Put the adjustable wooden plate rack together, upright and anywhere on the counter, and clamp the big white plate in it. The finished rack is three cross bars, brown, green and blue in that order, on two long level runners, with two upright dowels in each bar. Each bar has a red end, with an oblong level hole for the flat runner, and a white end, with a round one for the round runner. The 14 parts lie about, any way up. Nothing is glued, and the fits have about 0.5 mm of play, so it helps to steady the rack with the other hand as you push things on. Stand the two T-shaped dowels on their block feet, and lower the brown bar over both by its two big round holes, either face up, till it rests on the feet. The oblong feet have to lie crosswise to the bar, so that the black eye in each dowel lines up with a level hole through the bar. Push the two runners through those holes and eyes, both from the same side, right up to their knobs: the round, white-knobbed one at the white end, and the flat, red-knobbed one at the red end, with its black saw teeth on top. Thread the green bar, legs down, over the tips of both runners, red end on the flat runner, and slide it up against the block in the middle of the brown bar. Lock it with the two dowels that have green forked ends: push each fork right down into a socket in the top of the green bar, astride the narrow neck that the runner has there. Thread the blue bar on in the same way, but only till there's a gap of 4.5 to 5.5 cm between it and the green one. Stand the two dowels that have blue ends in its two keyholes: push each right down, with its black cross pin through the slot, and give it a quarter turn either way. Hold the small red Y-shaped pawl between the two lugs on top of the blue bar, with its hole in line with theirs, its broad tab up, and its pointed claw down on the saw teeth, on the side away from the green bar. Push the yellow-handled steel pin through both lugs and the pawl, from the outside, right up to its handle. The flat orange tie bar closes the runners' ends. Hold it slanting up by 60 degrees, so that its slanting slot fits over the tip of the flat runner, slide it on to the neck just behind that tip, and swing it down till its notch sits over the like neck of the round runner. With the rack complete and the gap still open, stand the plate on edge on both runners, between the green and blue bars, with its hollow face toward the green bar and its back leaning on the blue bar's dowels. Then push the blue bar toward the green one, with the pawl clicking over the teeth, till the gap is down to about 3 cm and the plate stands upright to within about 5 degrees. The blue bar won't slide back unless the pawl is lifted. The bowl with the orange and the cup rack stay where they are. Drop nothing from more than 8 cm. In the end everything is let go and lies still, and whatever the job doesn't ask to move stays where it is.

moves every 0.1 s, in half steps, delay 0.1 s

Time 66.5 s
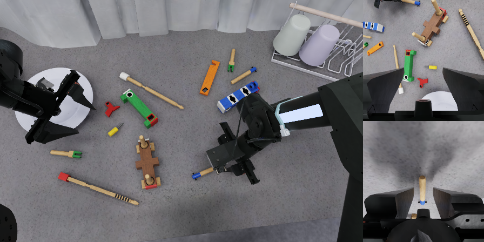C567 R523685294455586477537495407033 L443643311552585502438540433066

R490512499
R490512499
R492512500
R494510500
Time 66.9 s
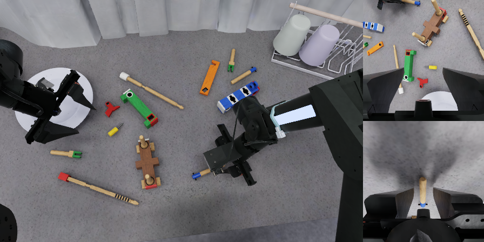C567 R522687294455586477537495407033 L443643311552585502438540433066

R498510501
R498508501
R498508501
R499510502
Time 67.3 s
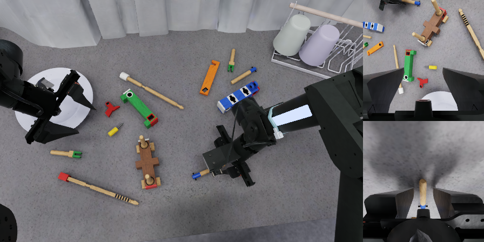C567 R521688294454586477537495407033 L443643311552585502438540433066

R501512502
R500500500500500500500
R500500500
hold
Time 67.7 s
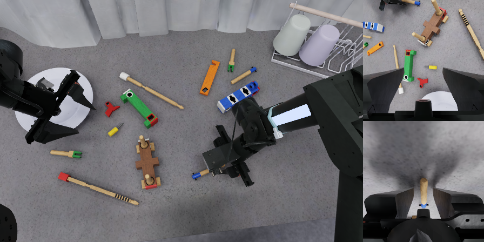C567 R520688294452585477537495407033 L443643311552585502438540433066

hold
R504502501
R506500502502500494500
R506500502502500494500
R506502502
R504500501501500496467
R504500501501500496467
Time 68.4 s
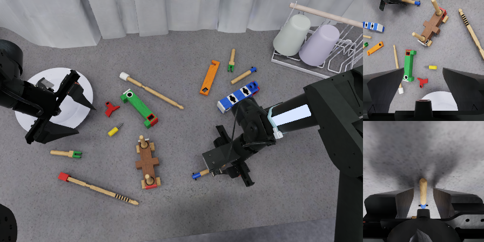C567 R521688294453585477537495407020 L443643311552585502438540433066

R504500501501500498480
R502500501501500498490
R502500501500500500490
R502500501500500500490
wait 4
R499488502
R499478502
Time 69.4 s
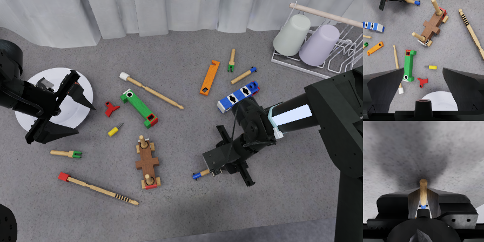C567 R522687294455586477537494407011 L443643311552585502438540433066

R509468507
R518468511
R538474521
R550480528
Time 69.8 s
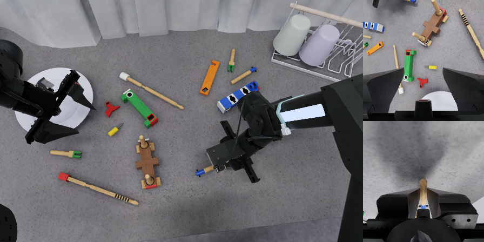C567 R525682296454586477537495407011 L443643311552585502438540433066

R562492532
R564500532
R556508524
R547508517
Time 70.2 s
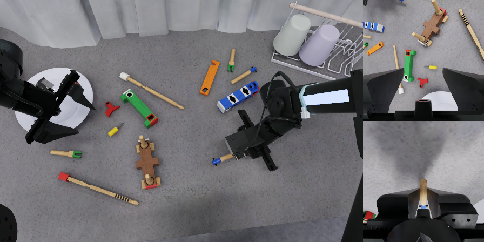C567 R537681304454586478536495407011 L443643311552585502438540433066

R537506515
R532504513
R526504509
R517504505
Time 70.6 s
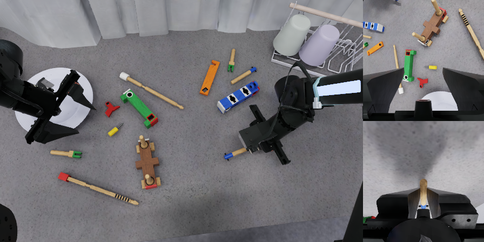C567 R544682307454586478537496407011 L443643311552585502438540433066

R514504502
R512504503
R512504503
R512502503
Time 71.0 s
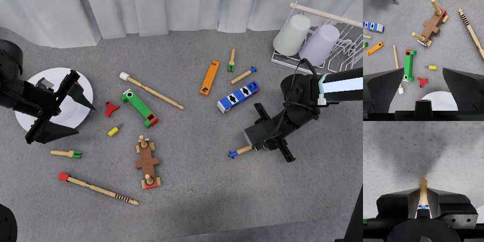C567 R547683308454586478537496407011 L443643311552585502438540433066

R512502503
R512502503
R506504500
R501502496
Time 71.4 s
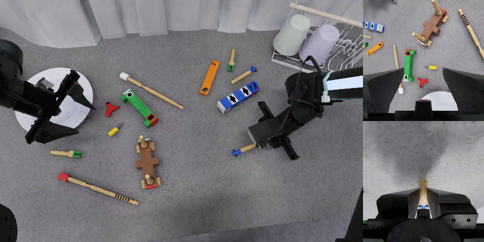C567 R549683309454586478537496407011 L443643311552585502438540433066

R497502495
R497502497
R497502497
R497500497
R497500497
hold
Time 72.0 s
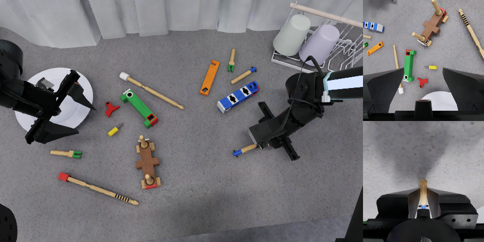C567 R549683309454586477537495407011 L443643311552585502438540433066

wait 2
R498502499
R498504499
R498508501502500501490
R499512502
R499514502
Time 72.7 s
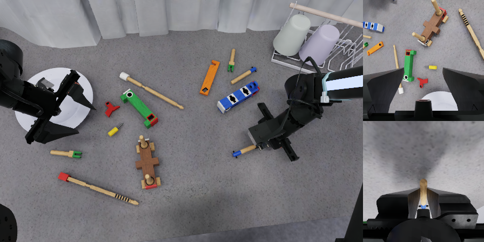C567 R549684309454586477537495407011 L443643311552585502438540433066

R499514502
R499514502
R499514502
R499512502
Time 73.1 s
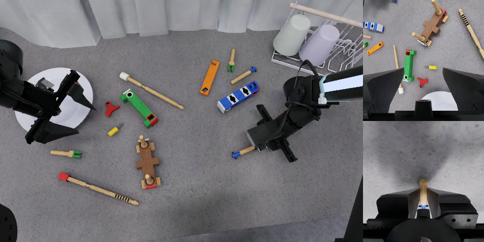C567 R549687308454586477537495407011 L443643311552585502438540433066

R499510502
R499506502
hold
hold
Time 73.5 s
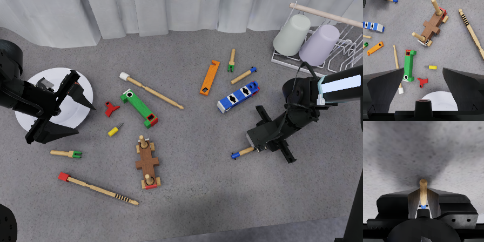C567 R549688308454586477537495407011 L443643311552585502438540433066

hold
R501502502502500499514 L488514492495496503476
R501502502501500498508 L476528483491492504476
R501502502501500498505 L459544474484486504486
L452550470482482505500
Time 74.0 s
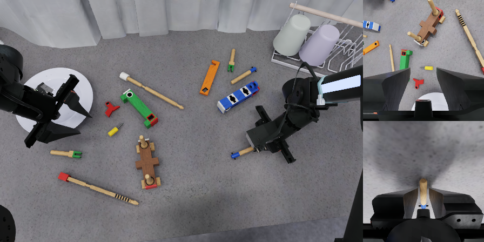C567 R549688309454586477537496407019 L440648308551586500440536428043

L459542476486484506500
R509490505 L460546472484486506500
R515478506 L458550472484484506500
R519468507 L451556466479482507500
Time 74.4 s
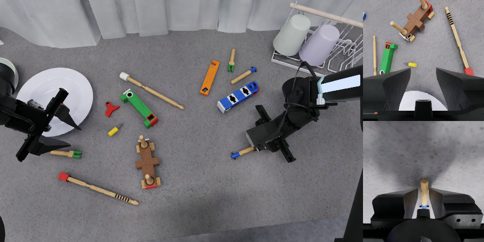C567 R550687309455586478537496407019 L432657303549587496446526420043

R517462505 L449556465479482507500
R516462502 L452556464479482507500
R516462500 L452556464480482505500
R511474499 L457550467482484505500
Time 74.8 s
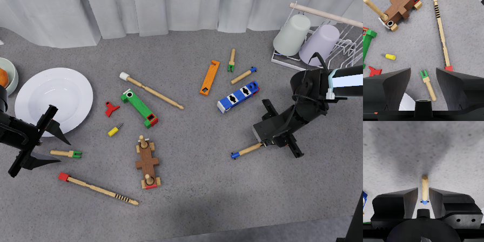C567 R553681311455587478537496407019 L423667296546588490455514412043

R503484497 L464542471482486505500
R499492496 L471534476486488505500
R499492496 L477528479489490503500
R499492498 L481520484491492502500
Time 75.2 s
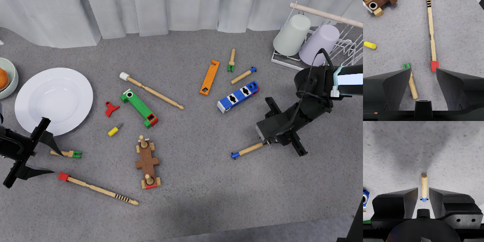C567 R554680311455586478537495407019 L417674292546588487461506408043

R499492498 L485516486491494502500
R499494498 L489514487493496502500
L489512489493496502500
L489512489493496502500
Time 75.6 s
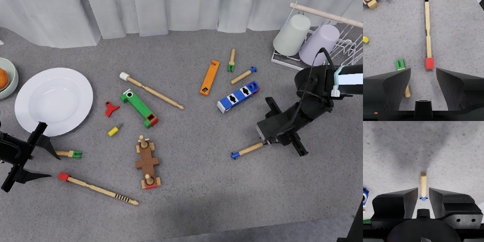C567 R554680311455586477538495407019 L415676290545588485464503407043

L489512487493496502500
L489510489493494502500
L491510489494496500500
L494508492
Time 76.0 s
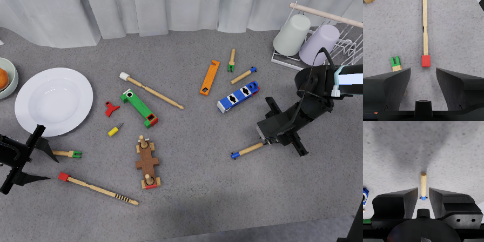C567 R553679311455586477537495407019 L413678289545588484466500406043

L497502495
L499498496
L500500494
L500500494
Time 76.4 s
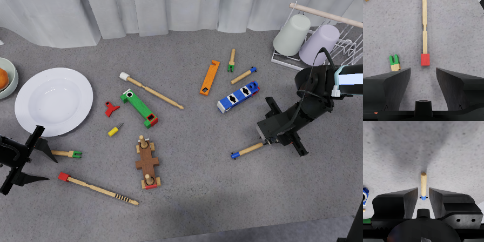C567 R553679311454586477537495407019 L413679289545588484466500406043

L500500494
L502500494
hold
hold
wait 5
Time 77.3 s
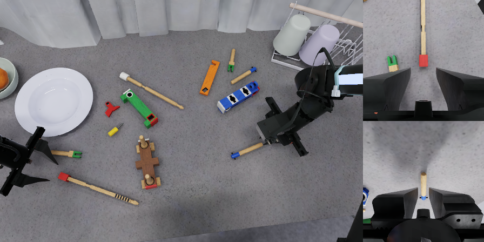C567 R553679311454586477537495407019 L413679288545587483466499406043

L502506499
L507516498
L510524501
L512524503
L512520503
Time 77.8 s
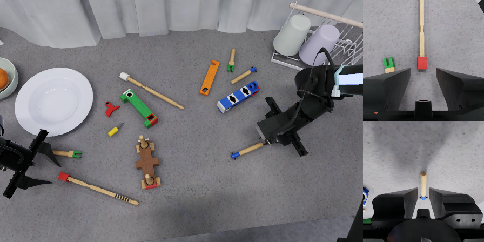C567 R553679311454586477537495407019 L415682287545587482466498406043

L510518503
L508518502
L508518502
L506516502
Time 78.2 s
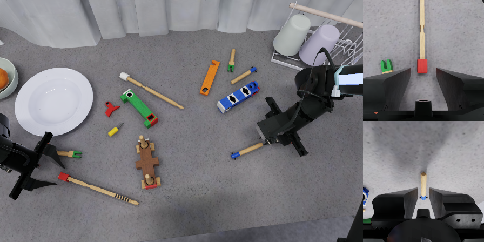C567 R553679311454586477537495407019 L416685287545588482466498406043

L508516502
L508516500
L506512502
L503508503
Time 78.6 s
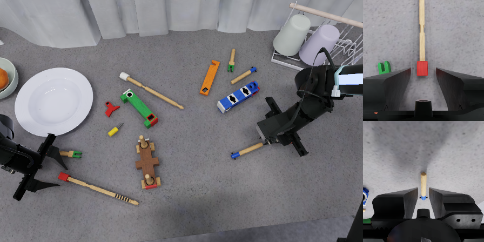C567 R553679311454586477537495407019 L417687286545588482466498406043

L501506502
L501504502
L501504502502500501460
L502504501500500500460
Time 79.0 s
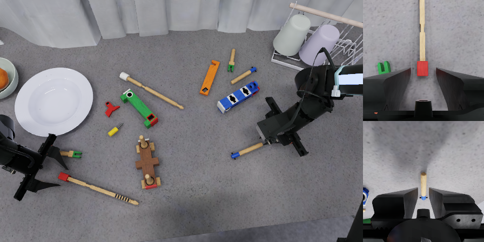C567 R553679311454586477537495407019 L417687286545588482466498406029

L502502501500500500471
L501500502500500500483
L501500502500500500483
L502500501500500500483
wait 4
R496500501497506497500 L500486500
R489502501495514496500 L500474500
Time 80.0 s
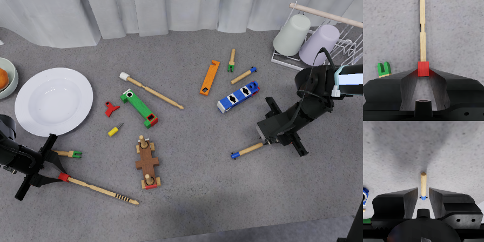C567 R553679311454586477536495407019 L417687286544588482466498406018

R481502501490524493500 L499450496500496500490
R476504504486530490500 L498430493500492500490
R472504505485536487500 L494424484501482498490
R472504505483538487500 L495426474499474498490
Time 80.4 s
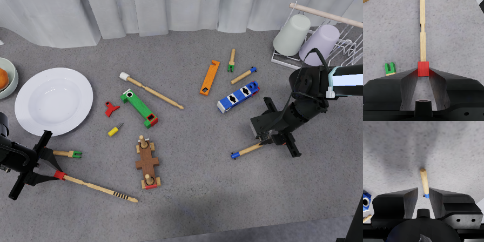C567 R549680310455586477520485403019 L417677286545588485470499405018

R472504505483540485500 L493448465499466498490
R472506503483540485500 L496466463499462498490
R472506503485542486500 L495500465501460498490
R472506503485542486500 L495524465501460498490
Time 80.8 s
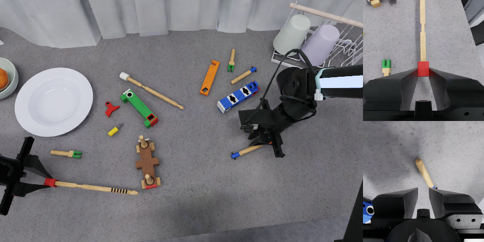C567 R544681310456587478495473404019 L416671278549587494492497400018

R472504505485542486500 L496546470501464498490
R470504504485542486500 L497556474502468499490
R470504504487542486500 L496552484504476499490
R470504504487542486500 L496544491504482499490
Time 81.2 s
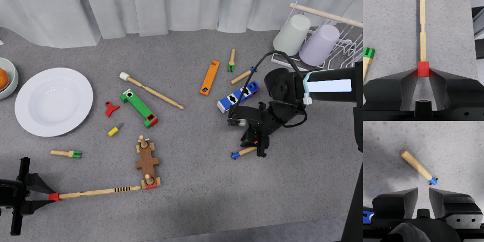C567 R539681309458588479470465411019 L417681271550586503512496401018

R470504504487542486500 L496524499504490501490
R470504502487542488500 L498508499
R470504502489542489500 L497498503
R470504502489544489500 L498496501
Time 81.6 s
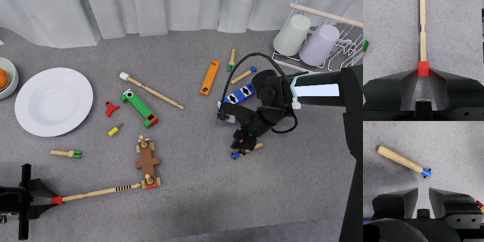C567 R533682307459589480446459426019 L416685270550586506516498401018

R470502504489544489500 L500496500
R470502504489544489500 L500496500
R470502504491542489500 L498496499
R468502502491542489500 L498496501
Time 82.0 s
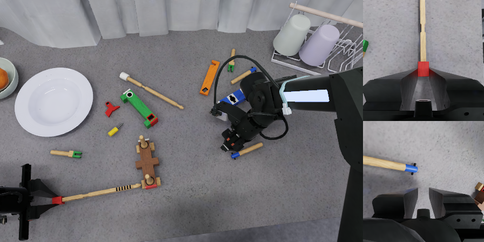C567 R528682306460590482427457447019 L416685270550586506517498401018

R468502502491544489500
R468502502491544489500
R468502502491544489500
R468502502490544491500
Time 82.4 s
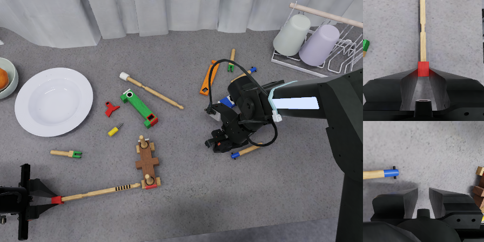C567 R522682303461591484414458471019 L416684270550586507517498401018

R468502502490544491500
R468502502490544491500
R469502500492544492500
R469500500492544492500
